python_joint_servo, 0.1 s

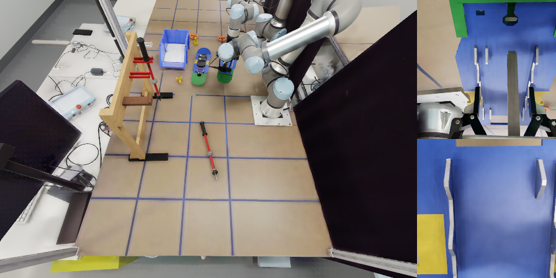R joints 124 -90 123 -124 -91 137, 282 -22 121, 0 0 -100, -98 22 0, 69. L joints -80 -75 -130 -91 45 -56, 310 100 214, -17 -76 -63, 98 -22 0, 72. Camera 453 1085 914, -2 -47 -88, -100 -1 3
right.servo_j([2.172, -1.572, 2.155, -2.157, -1.583, 2.395])
right.gripper.move(0.069)
left.servo_j([-1.394, -1.301, -2.267, -1.581, 0.781, -0.986])
left.gripper.move(0.072)

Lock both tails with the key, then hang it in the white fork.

right.servo_j([2.166, -1.567, 2.169, -2.179, -1.574, 2.389])
right.gripper.move(0.030)
left.gripper.move(0.032)
